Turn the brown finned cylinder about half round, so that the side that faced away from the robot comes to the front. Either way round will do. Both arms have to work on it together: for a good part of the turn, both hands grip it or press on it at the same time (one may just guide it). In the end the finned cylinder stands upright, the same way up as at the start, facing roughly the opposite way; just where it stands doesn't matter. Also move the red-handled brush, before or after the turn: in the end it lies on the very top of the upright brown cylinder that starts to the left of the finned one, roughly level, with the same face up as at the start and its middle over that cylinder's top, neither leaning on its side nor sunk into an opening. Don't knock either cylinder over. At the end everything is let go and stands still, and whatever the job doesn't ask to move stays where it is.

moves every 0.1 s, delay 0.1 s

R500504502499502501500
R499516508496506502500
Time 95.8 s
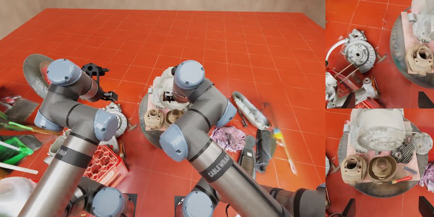C550 R514635372503587550600499497088 L428638374500588548600502497087

R499534517490513505500
R501557528484521509500
R506581539479530513500
R516605547474539517500
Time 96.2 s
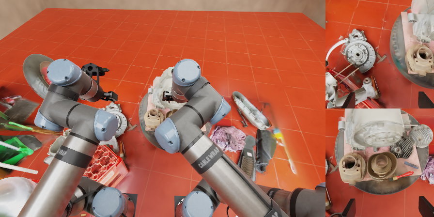C550 R513642375504590543599502488088 L428638374500588548600502497087

R529625551471547521500
R527602540477538517500
R539612537475543520500
R550620532475546522500
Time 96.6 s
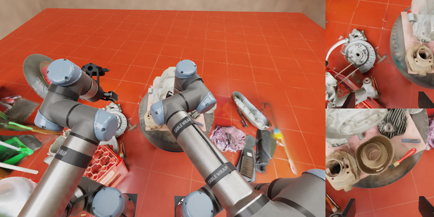C550 R518667386502598521589509455088 L428638374500588548600502497087

R543596524480537518500
R553607520479542521500
R559610513479544522500
R548587508483535518500
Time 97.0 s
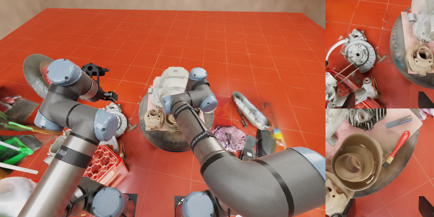C550 R528693393490599504567509426088 L428638374500588548600502497087

R552590502483537519500
R550584497485535518500
R547578494486533517500
R539563493489527514500
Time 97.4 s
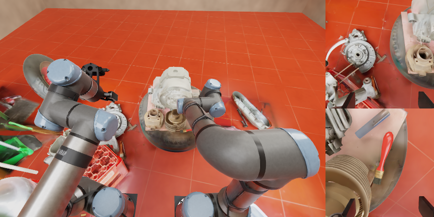C550 R541715395474597495539505408088 L428638374500588548600502497087

R527543494492519510500
R516526496495512506500
R508514498498506503500
R504507499499503502500
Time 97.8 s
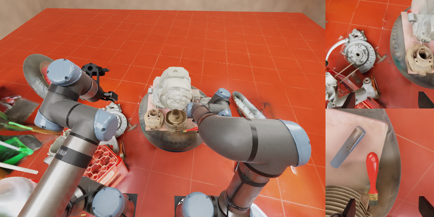C550 R548727394465593493522501402088 L428638374500588548600502497087

R502504499
R501502499
hold
hold
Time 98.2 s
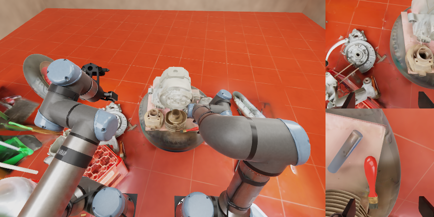C550 R549728394463593493520500402088 L428638374500588548600502497087

hold
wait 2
R498502503500500498460
R496505506500500497460
R494508509501500495460
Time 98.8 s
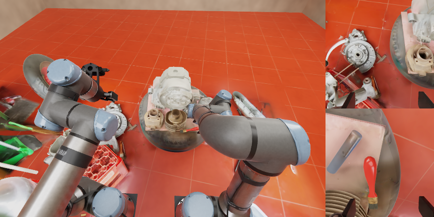C550 R549728394463593493520500402088 L428638374500588548600502497087

R492511511501501494490
R493509510501501495462
R493510509501501495476
R494510509500501495491
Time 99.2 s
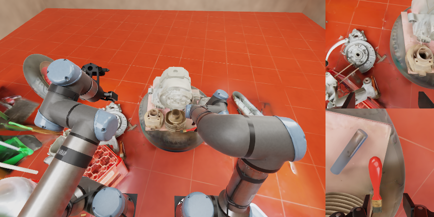C550 R548730396467594494519500402049 L428638374500588548600502497087

R495509508500500496493
R495510507500500496500
R496510506500500497500
R496510506501500497500
